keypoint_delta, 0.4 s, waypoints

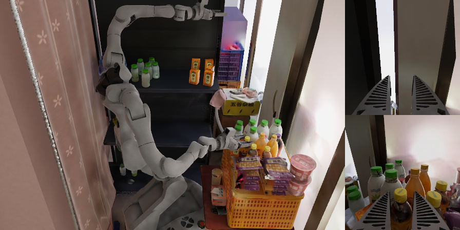R 453 1158 1426, 85 26 45, 47 0 -88, 58. L 326 575 2033, 84 16 52, 53 0 -85, 58. Camera 1661, 0 56 83, 100 0 0

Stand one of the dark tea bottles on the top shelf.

R508500507497499504502499496 L500500500502500496498500504
